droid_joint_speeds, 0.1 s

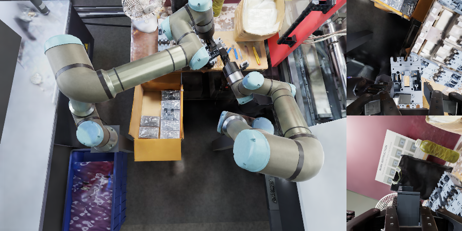R joints 74 -113 147 -35 -306 -289, 438 -241 249, 94 34 0, 12 -32 -94, 30. L joints 25 -70 76 -114 -92 1, 414 -171 309, 11 -29 -95, 91 41 -2, 55. Camera -143 21 1109, 24 -1 -97, -3 -100 0

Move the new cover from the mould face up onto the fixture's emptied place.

[0.00, 0.00, 0.00, 0.00, 0.00, 0.00, 1.00, 0.00, 0.06, 0.02, -0.06, -0.01, -0.05, 0.37]
